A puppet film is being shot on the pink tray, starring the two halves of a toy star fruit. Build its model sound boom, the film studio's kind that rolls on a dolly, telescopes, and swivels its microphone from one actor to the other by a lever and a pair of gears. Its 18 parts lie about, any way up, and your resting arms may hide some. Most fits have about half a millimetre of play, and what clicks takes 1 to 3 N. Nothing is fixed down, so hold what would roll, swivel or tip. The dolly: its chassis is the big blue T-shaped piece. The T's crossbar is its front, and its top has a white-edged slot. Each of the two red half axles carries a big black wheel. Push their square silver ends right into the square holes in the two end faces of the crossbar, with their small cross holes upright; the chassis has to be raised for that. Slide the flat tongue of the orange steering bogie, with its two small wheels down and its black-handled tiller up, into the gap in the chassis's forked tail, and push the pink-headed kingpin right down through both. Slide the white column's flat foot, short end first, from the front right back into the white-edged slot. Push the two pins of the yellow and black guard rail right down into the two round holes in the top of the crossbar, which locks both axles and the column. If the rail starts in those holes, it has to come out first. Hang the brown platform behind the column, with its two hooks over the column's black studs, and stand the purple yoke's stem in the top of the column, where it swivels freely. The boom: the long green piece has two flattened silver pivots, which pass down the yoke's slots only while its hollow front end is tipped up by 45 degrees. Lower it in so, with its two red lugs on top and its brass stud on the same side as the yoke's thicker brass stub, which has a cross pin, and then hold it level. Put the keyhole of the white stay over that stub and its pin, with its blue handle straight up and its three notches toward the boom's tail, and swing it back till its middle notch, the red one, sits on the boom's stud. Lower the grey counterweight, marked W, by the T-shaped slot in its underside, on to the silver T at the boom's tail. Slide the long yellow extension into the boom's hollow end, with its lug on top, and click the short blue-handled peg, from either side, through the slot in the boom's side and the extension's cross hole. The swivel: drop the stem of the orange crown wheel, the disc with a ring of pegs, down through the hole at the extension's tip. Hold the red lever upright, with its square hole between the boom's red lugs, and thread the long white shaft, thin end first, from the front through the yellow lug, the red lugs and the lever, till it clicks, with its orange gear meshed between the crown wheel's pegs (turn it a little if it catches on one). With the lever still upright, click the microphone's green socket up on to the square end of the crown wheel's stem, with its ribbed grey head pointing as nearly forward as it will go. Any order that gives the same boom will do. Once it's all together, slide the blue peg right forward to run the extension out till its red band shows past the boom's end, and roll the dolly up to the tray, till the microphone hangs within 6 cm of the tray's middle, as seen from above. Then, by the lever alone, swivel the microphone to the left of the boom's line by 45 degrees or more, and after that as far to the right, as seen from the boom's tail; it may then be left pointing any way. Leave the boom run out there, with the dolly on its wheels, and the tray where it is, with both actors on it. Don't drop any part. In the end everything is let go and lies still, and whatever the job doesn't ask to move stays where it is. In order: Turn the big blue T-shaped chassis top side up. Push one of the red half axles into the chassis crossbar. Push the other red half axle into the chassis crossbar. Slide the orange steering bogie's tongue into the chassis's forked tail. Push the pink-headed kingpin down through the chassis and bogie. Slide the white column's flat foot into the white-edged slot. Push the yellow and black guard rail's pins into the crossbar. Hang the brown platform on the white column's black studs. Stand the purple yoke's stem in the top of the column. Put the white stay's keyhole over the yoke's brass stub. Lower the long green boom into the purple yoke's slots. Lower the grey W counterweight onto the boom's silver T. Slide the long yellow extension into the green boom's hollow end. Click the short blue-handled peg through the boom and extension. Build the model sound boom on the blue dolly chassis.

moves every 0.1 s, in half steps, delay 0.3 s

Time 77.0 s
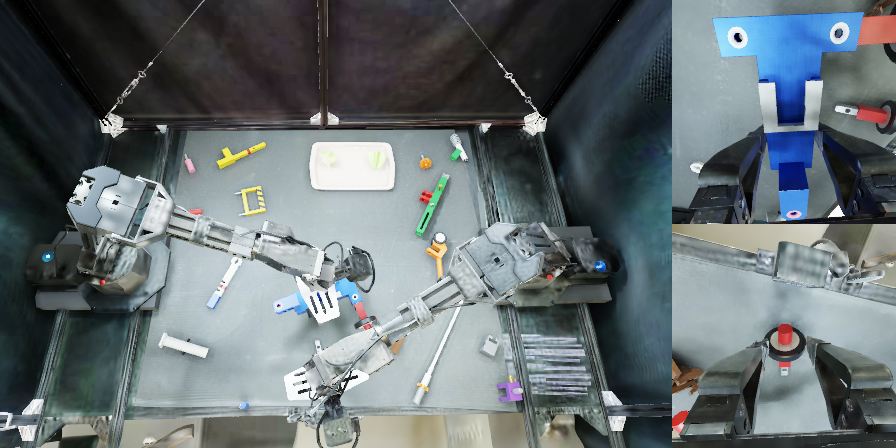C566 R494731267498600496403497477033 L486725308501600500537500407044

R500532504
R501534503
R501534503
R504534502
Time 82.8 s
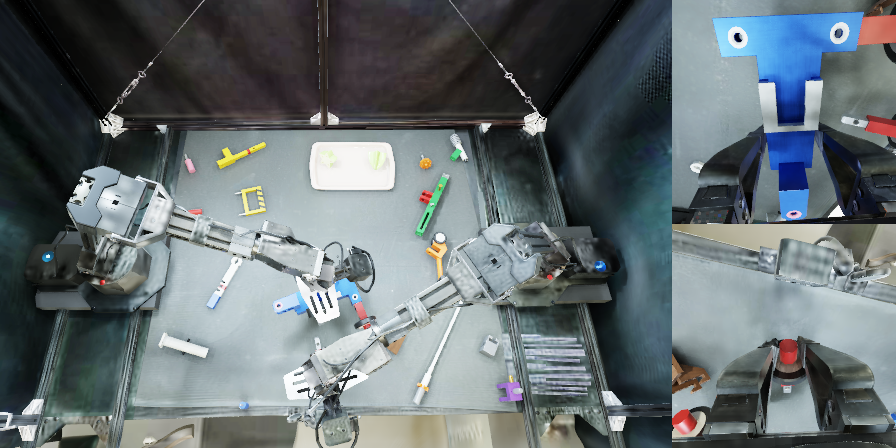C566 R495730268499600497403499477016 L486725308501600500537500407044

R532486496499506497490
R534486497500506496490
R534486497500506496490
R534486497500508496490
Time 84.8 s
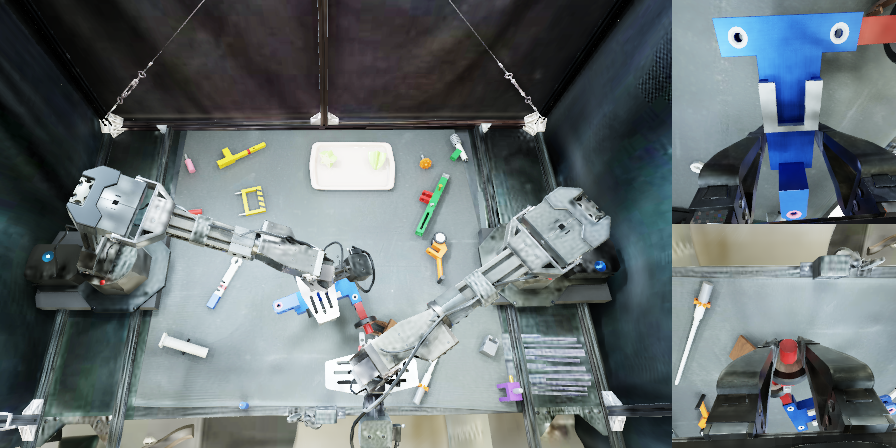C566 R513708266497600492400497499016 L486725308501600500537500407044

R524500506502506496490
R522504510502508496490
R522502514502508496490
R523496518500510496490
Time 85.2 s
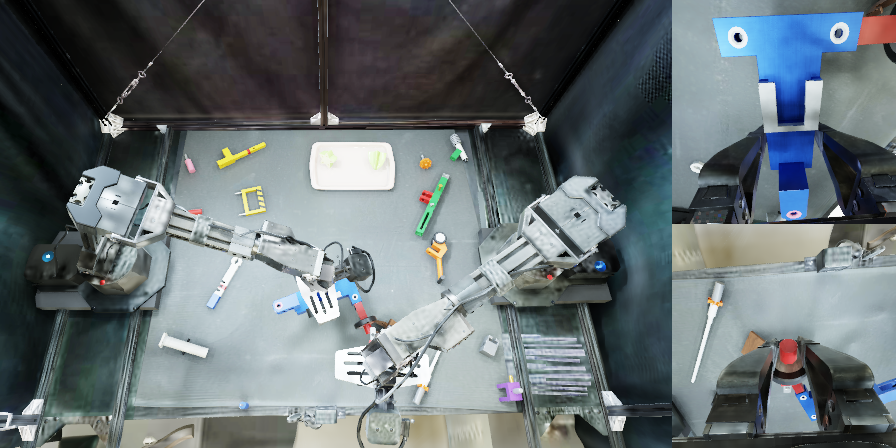C566 R517703268496600491400497505016 L486725308501600500537500407044

R521494522500512496490
R520496524500514496490
R519498528500514496490
R516500529500516496490
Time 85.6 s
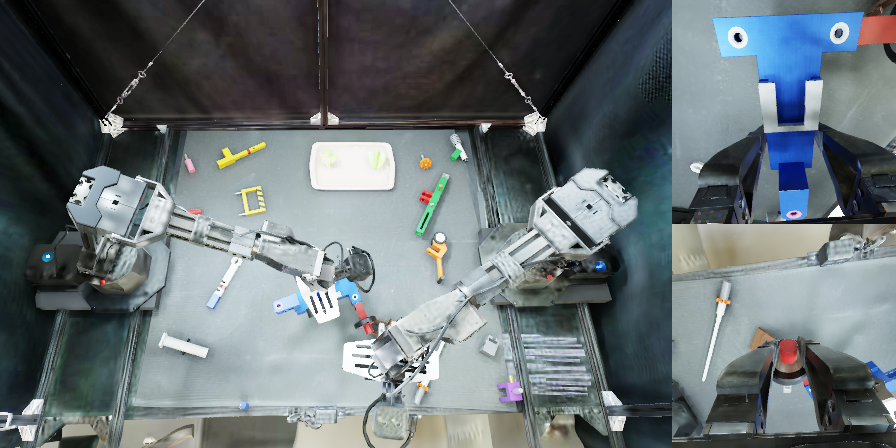C566 R520700270496599490401497511016 L486725308501600500537500407044

R516500529500516496490
R515500531500518496490
R514502532501518494490
R513500532500518496490
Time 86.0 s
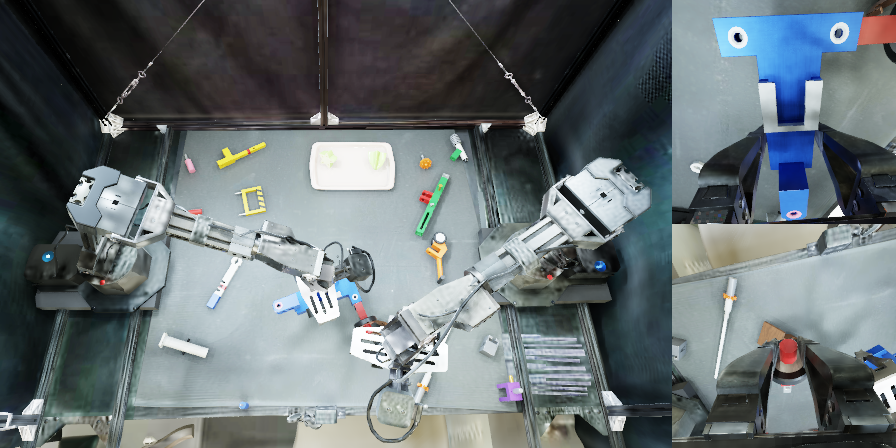C566 R523696273494599488402497519016 L486725308501600500537500407044

R511506529501514494490
R509506530500516496490
R509506530501518494490
R510506533501518494490
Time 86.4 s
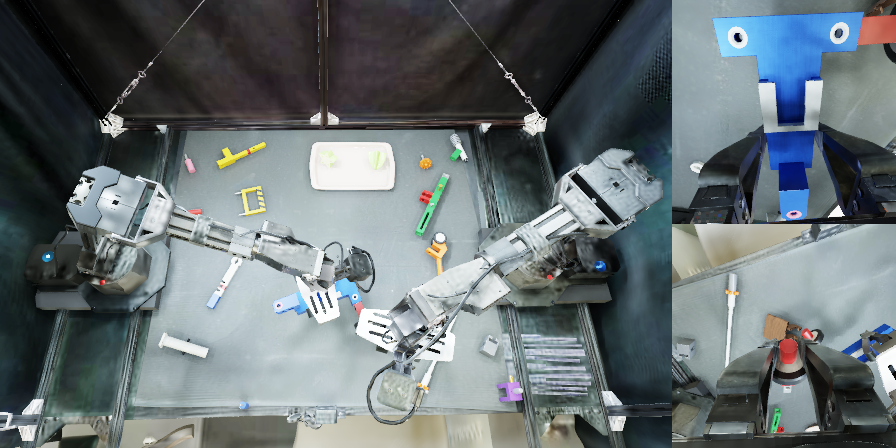C566 R524692278493599487404497529016 L486725308501600500537500407044

R509508534501518494490
R509508534500518496490
R507512525501514494490
R505512524500514496490
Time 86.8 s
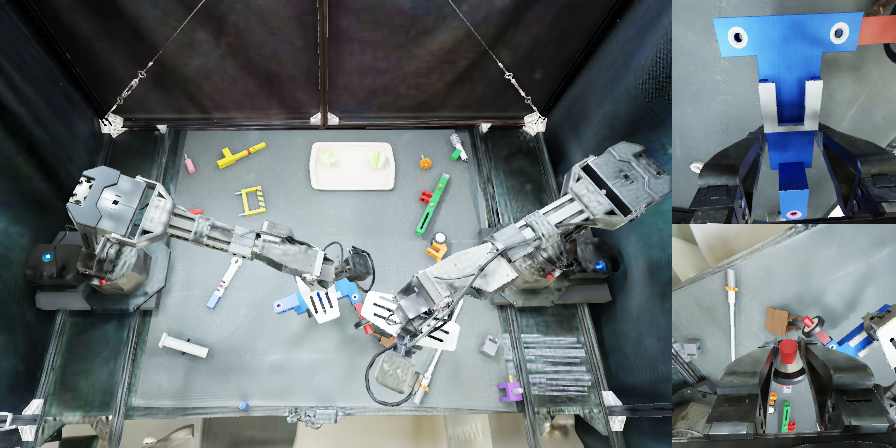C566 R526690283491599487408497539016 L486725308501600500537500407044

R506512527501516494490
R506508531500518496490
R505508533500520496490
R506510531499520493490
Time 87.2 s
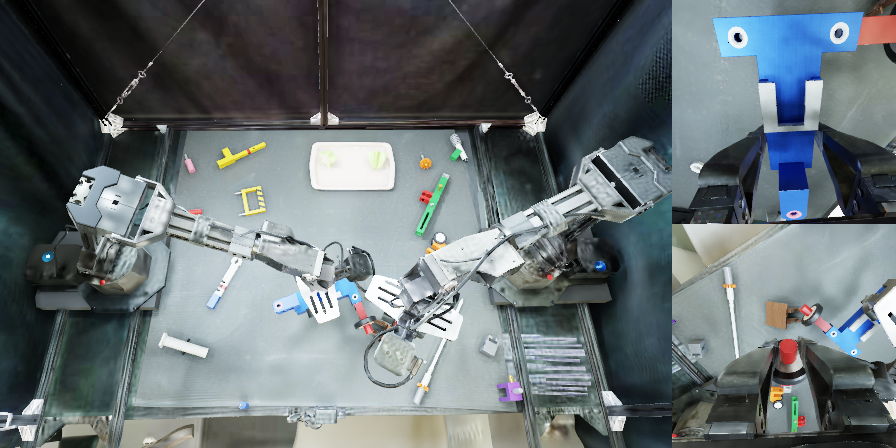C566 R527688287490599486411497546016 L486725308501600500537500407044

R506510531499520493490
R505510533498520495490
R507510534500520496490
R507510534500520496490
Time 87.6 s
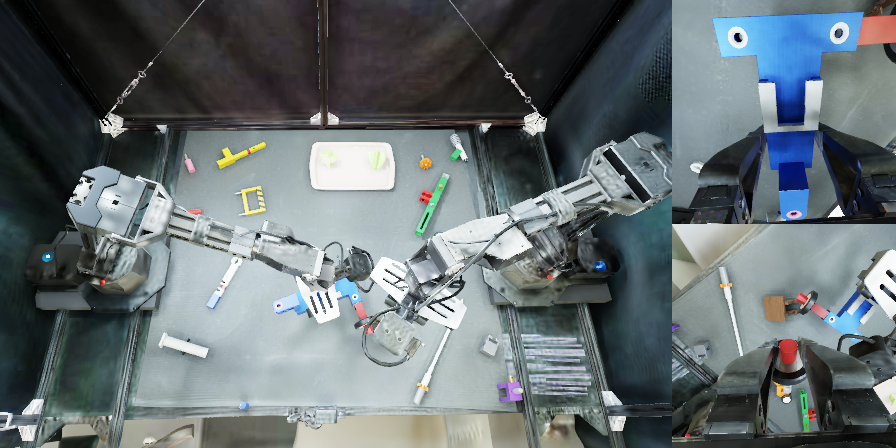C566 R528685292487598485418498557016 L486725308501600500537500407044

R505512528500518496490
R503510529498518495490
R503510529498520495490
R504510532498522495490
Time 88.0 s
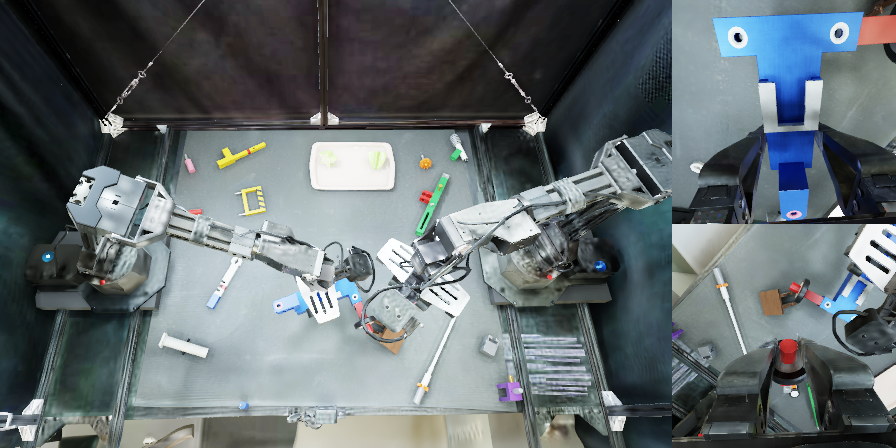C566 R529682297484598485425498566016 L486725308501600500537500407044

R505510533498522495490
R505512528499516493490
R503514528497520492490
R503512528497526492490
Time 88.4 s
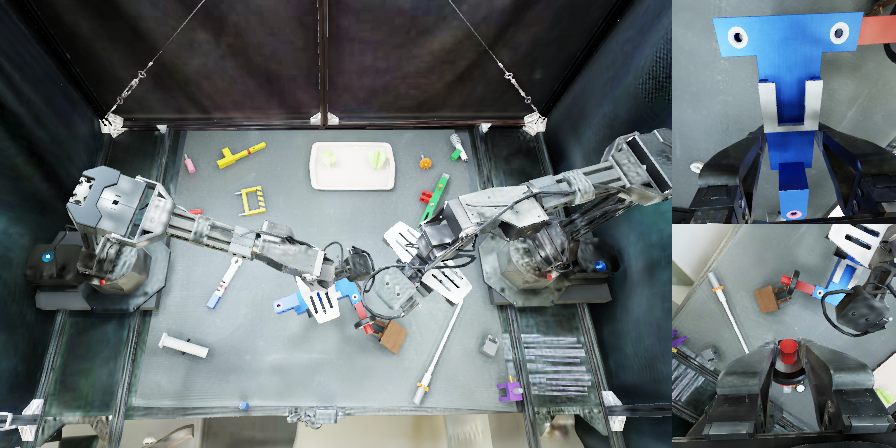C566 R530679302481597484433499574016 L486725308501600500537500407044

R504512530497530492490
R502516520499520493490
R501518518496524489490
R500520515492534488490
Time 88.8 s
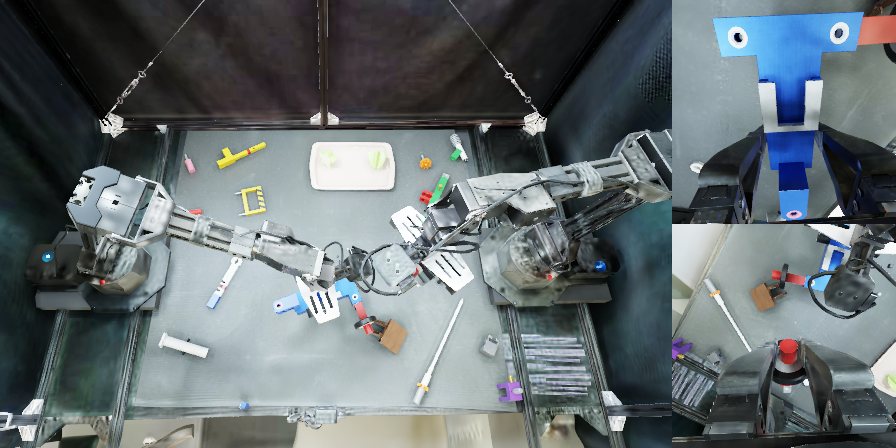C566 R531677307478596484444501583016 L486725308501600500537500407044

R501518518490542487490
R499518517490544487490
R500516524492540488490
R501516529494534489490
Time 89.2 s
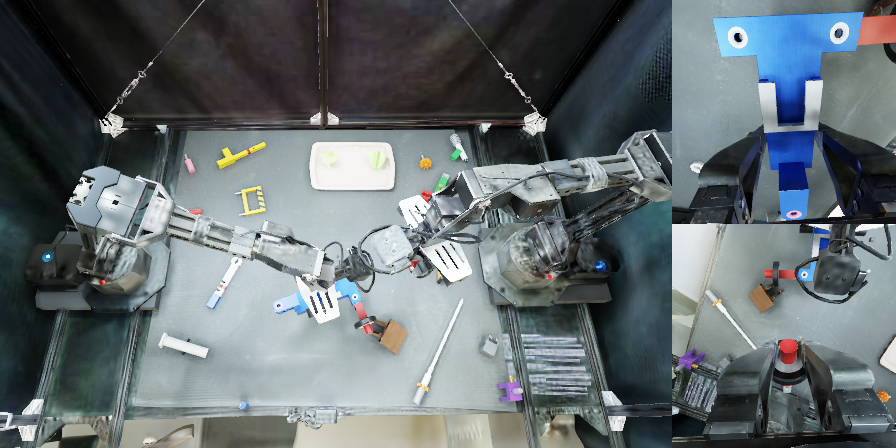C566 R531675310477596484460506591016 L486725308501600500537500407044

R502514531493530491490
R499514532495528491490
R498514534496526494490
R498516536497524492490
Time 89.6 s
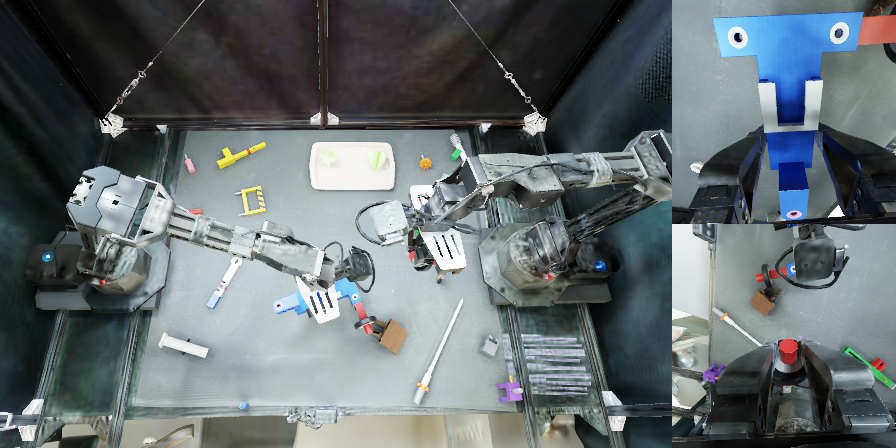C566 R532674314476596484482512598016 L486725308501600500537500407044

R496518535497524492490
R496522524499516493490
R492522523497516492490
R490524528498518490490
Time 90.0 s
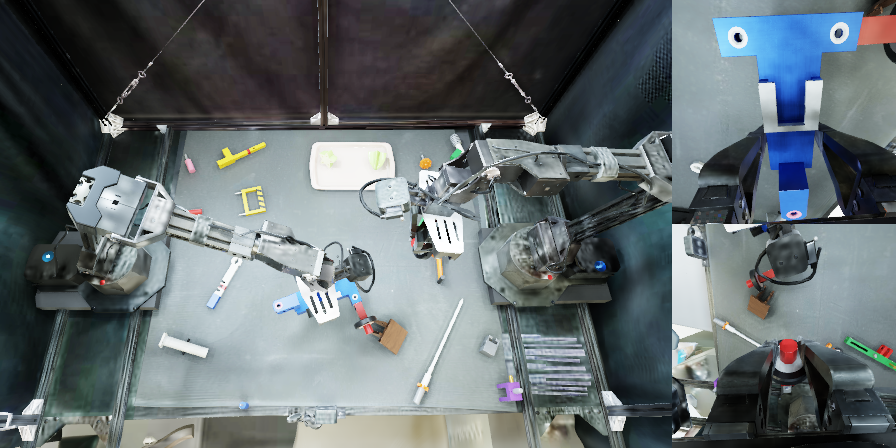C566 R532672320473595485497515599016 L486725308501600500537500407044

R489526535496522489490
R489526536496522489490
R486532533497522488490
R482534531496522485490
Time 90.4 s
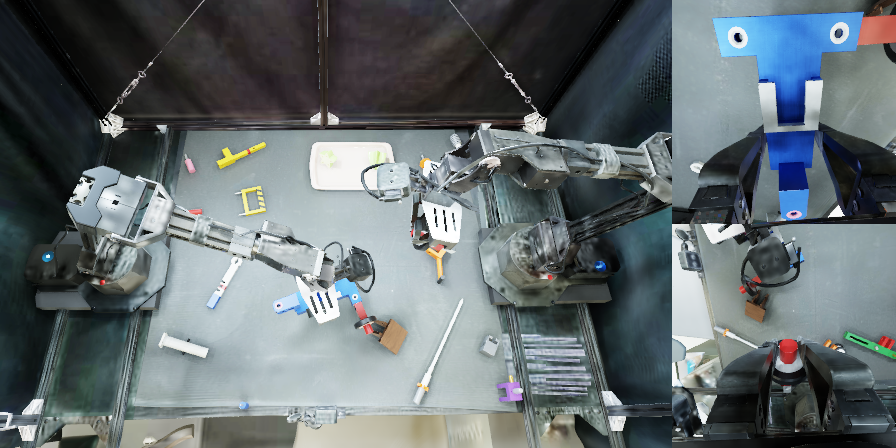C566 R532671324471595486508517598016 L486725308501600500537500407044

R478538532496522485490
R478536532496520485490
R475538528496520485490
R472540525496518485490
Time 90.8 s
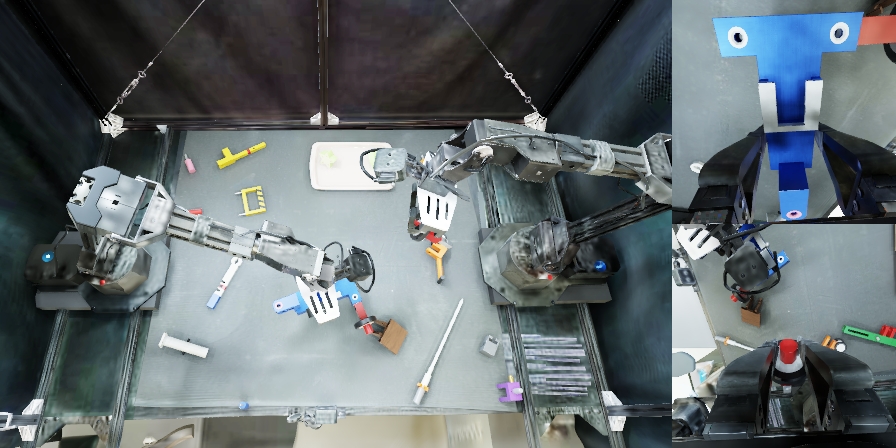C566 R532673329473595487521519596016 L486725308501600500537500407044

R472544525494518484490
R472544525494518484490
R474540524496516485490
R474542519496514485490
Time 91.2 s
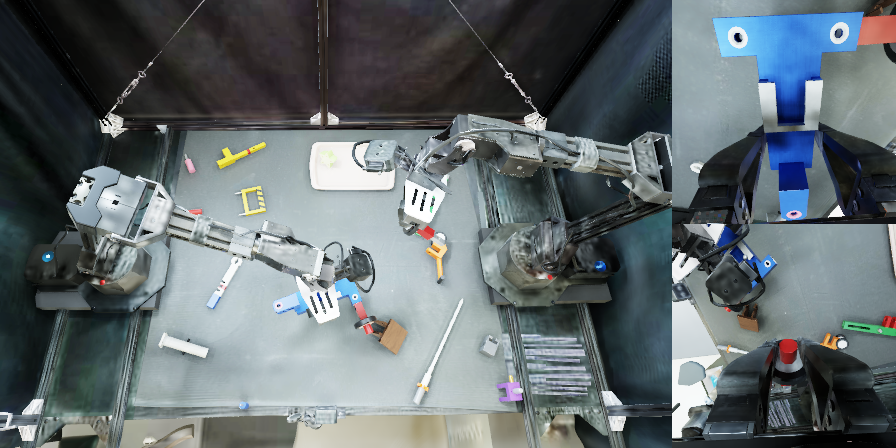C566 R529676333476596488533520592016 L486725308501600500537500407044

R473544517496514485490
R473546517495514482490
R471546516496514483490
R471548516495514482490
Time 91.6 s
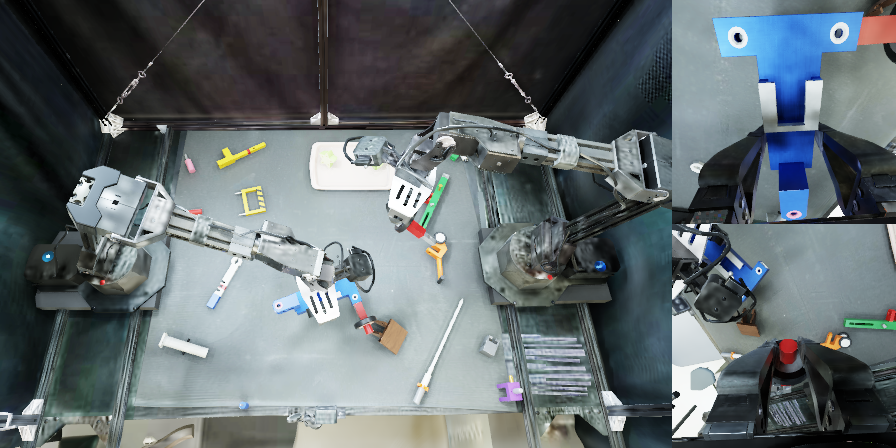C566 R526679336480597487543520588016 L486725308501600500537500407044

R478542515496510485490
R479542513495510487490
R477542514497512488490
R474548515496514485490
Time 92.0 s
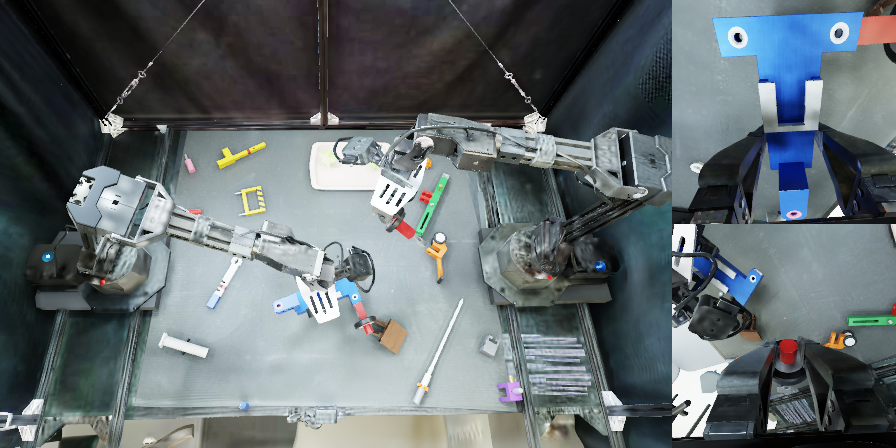C566 R523683338485598487550519584016 L486725308501600500537500407044

R473548517496514485490
R473548517496514485490
R476546516496512485490
R477548512496512485490
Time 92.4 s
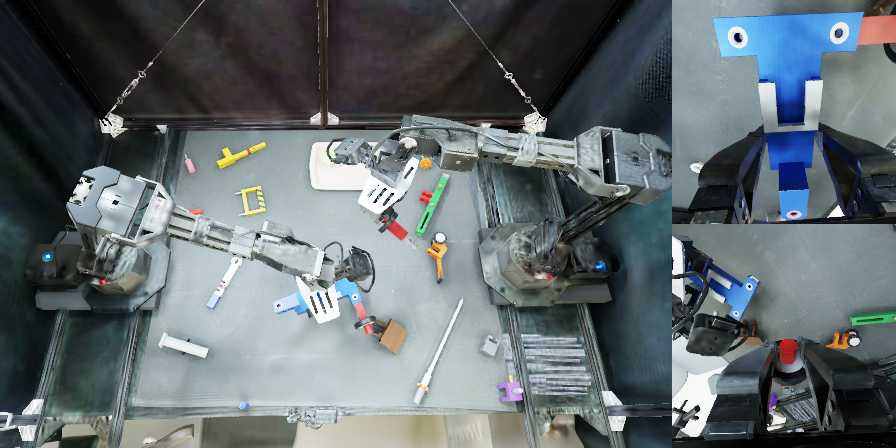C566 R520687339489598485557518580016 L486725308501600500537500407044

R477548514497512486490
R477548514497514488490
R476548516497514488490
R477548518495514487490
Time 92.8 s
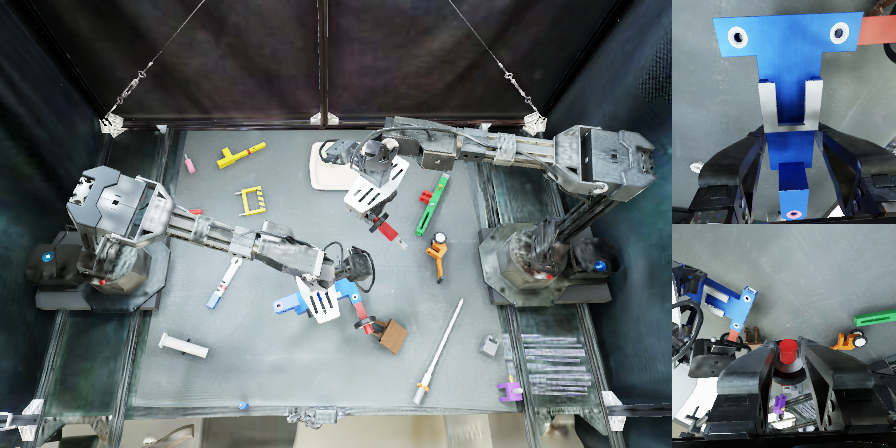C566 R516692341493598484564517575016 L486725308501600500537500407044

R478548516496514485490
R484540513497508488490
R484540513498508490490
R482542512498510490490
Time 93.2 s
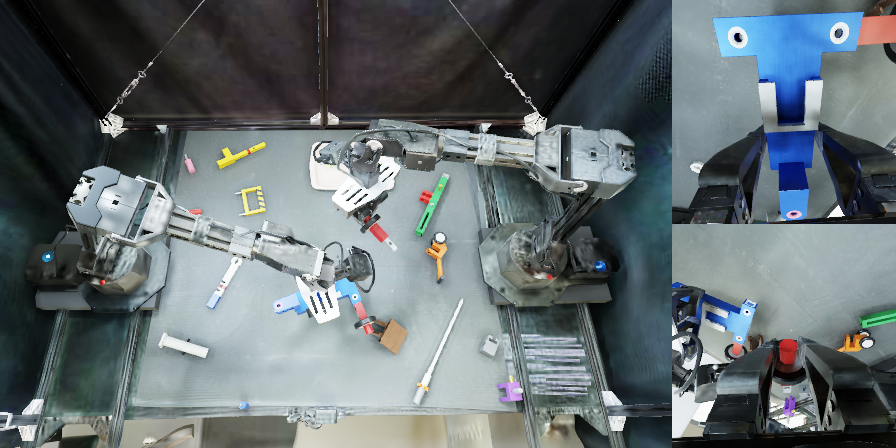C566 R513696342496598483570515570016 L486725308501600500537500407044

R480546515497514488490
R478550515497514488490
R479548517497514488490
R479550517497514488490
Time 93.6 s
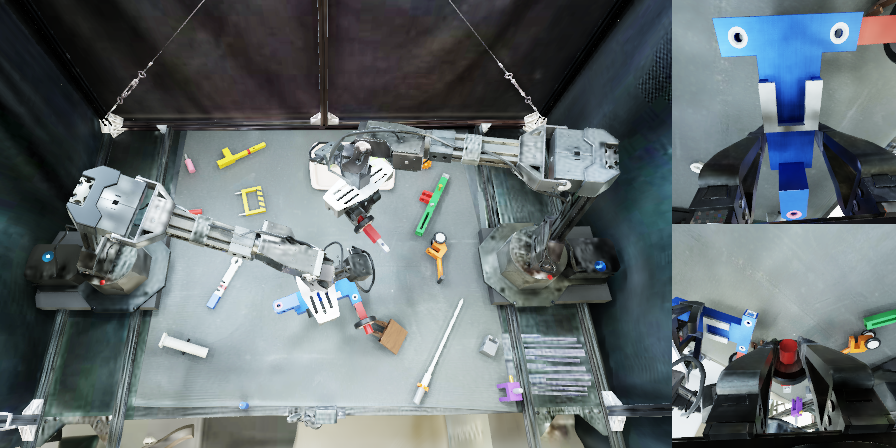C566 R510700344499598481575513565016 L486725308501600500537500407044

R483544514498510488490
R484544513498510488490
R484544513498512490490
R480548515498512490490
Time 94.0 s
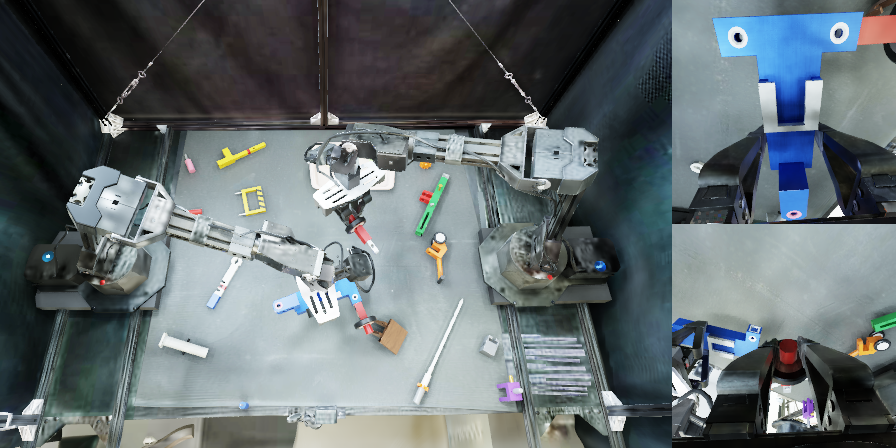C566 R507704345502598480580511559016 L486725308501600500537500407044

R479550517498514490490
R480548515498514488490
R480548515498512488490
R482548516496512489490
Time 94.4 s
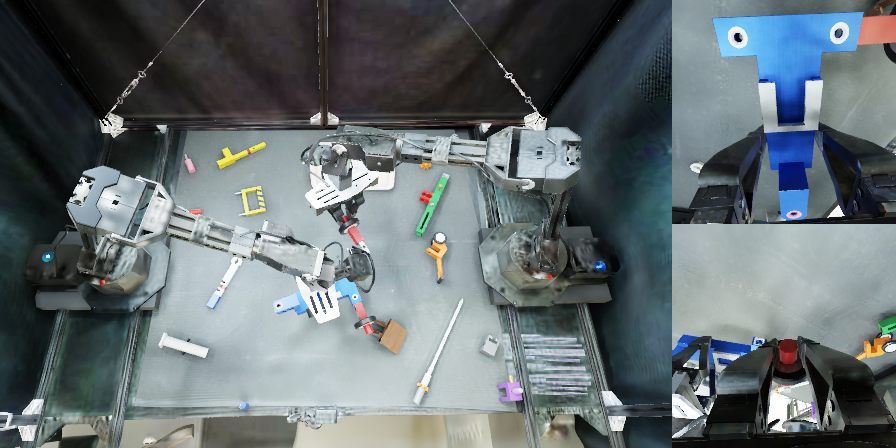C566 R504708347504598479584508553016 L486725308501600500537500407044

R485546515498512490490
R484544513497510492490
R486542512499508491490
R489540510499508493490
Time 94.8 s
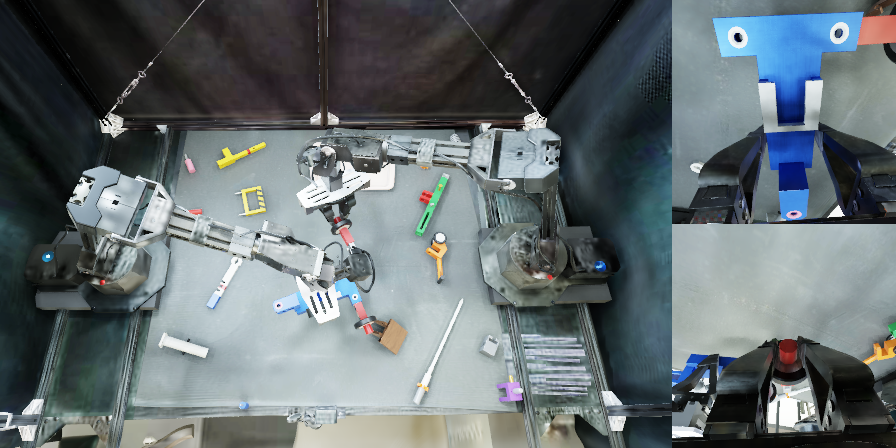C566 R500712348506597478588506547016 L486725308501600500537500407044

R490540509499506493490
R491538511499506493490
R492536509499506493490
R493536510499506493490
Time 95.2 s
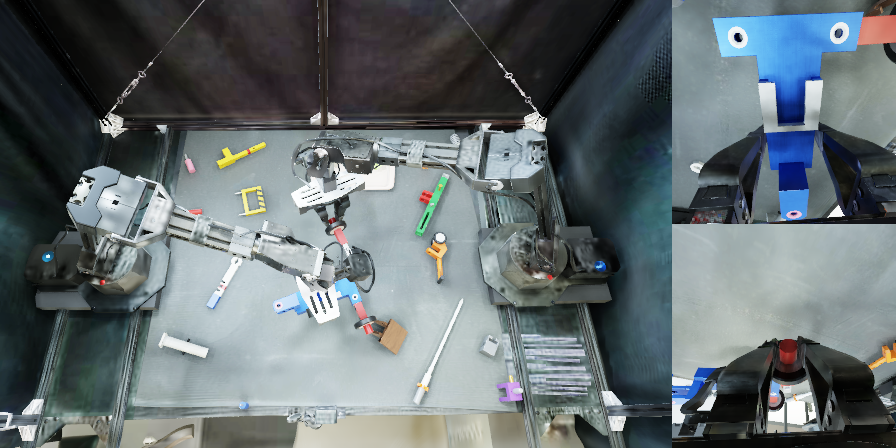C566 R498717350507597477591504542016 L486725308501600500537500407044

R495534511499506493490
R496532509499506493490
R496532509499506493490
R499532508499504493490
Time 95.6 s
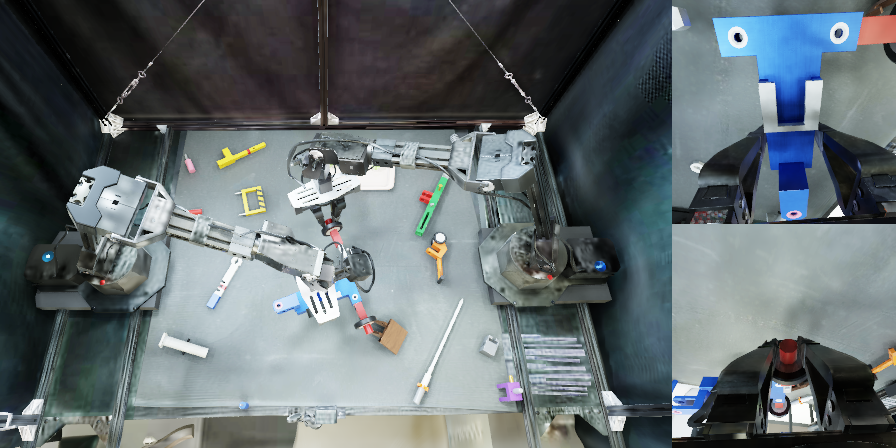C566 R496719350507597477592503540016 L486725308501600500537500407044

R499530508498504495490
R499528508498504495490
R500526504498502495490
R502526501
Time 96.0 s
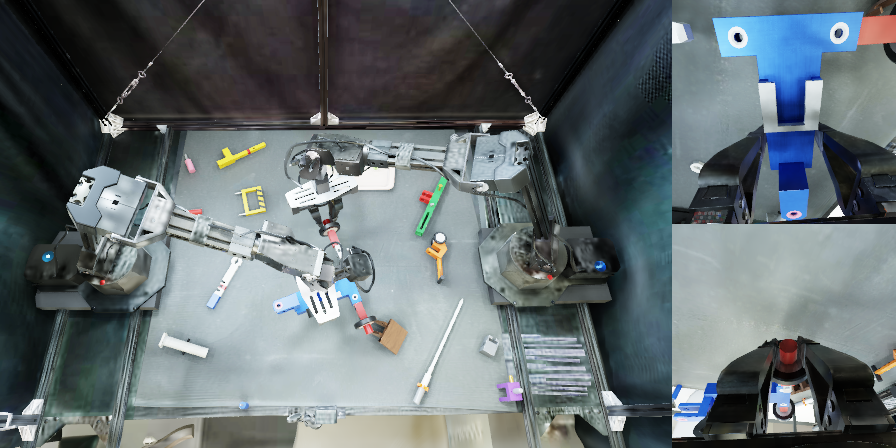C566 R495721351508597476593502537016 L486725308501600500537500407044

R504526495
R506528492
R507530490
R510530487499500493490
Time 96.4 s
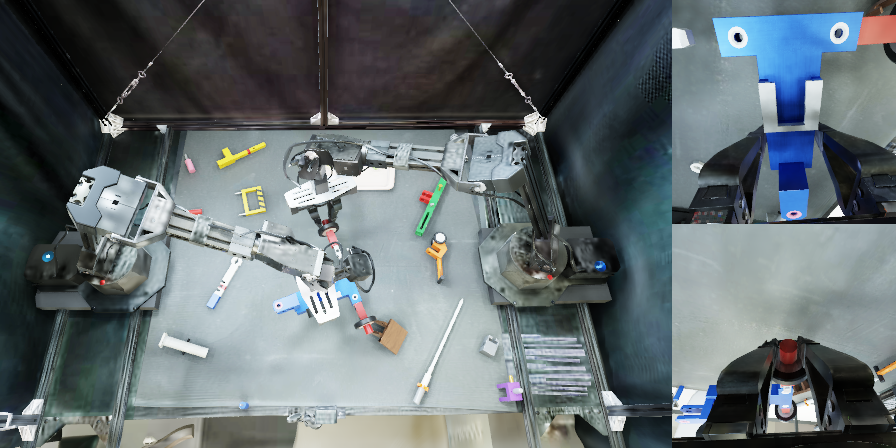C566 R494721351508597476593502537016 L486725308501600500537500407044

R512530488499500493490
R511528490499500493490
R509524495
R509522495
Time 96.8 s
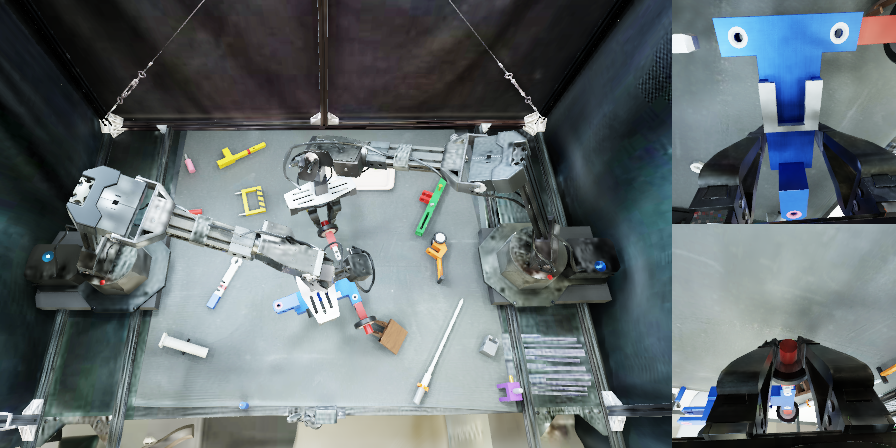C566 R494722350507597476593502536016 L486725308501600500537500407044

R511522496499500493490
R509522495
R508522497
R505516498
R502508501
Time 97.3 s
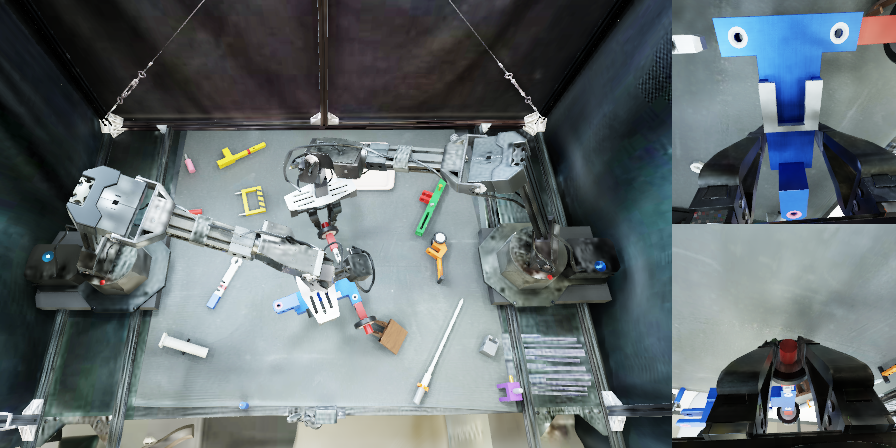C566 R494723350508597476594501535016 L486725308501600500537500407044

R502504501
R500502500
hold
hold
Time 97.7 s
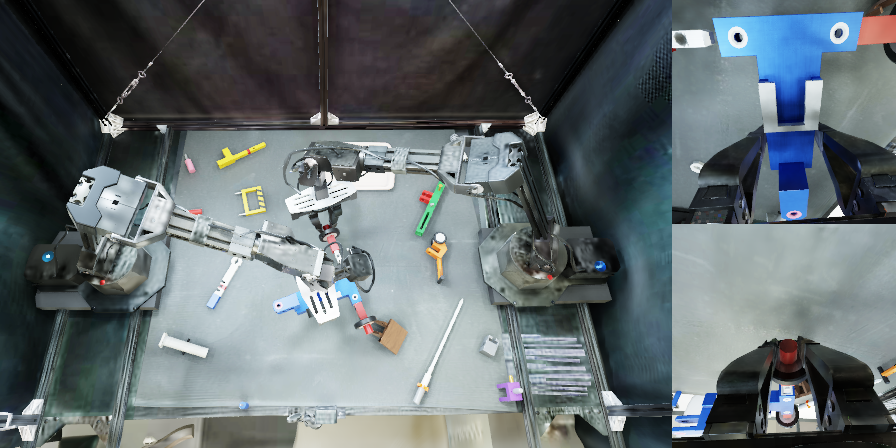C566 R495725349510596475593500535016 L486725308501600500537500407044

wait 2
R501502498502498501490
R497500497501496503490
R498498495
R500496496
R502496494
R502496494
R500494496
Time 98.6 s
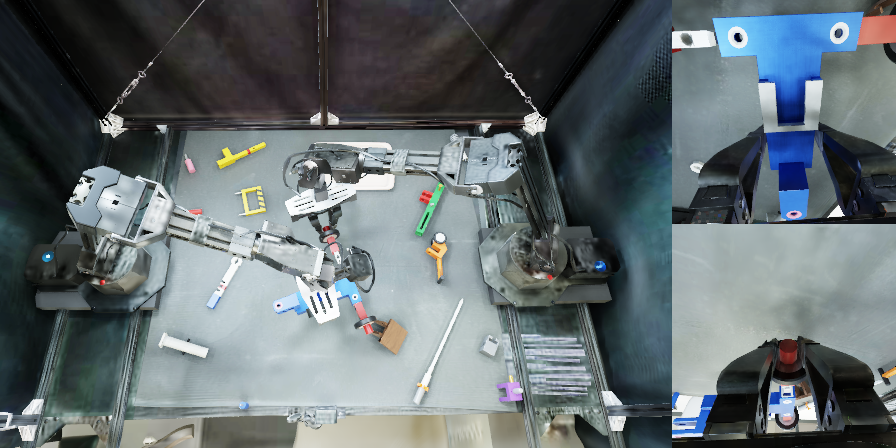C566 R495726349510596476593499536016 L486725308501600500537500407044

R500490496
R499490497
R500488496
R500488496
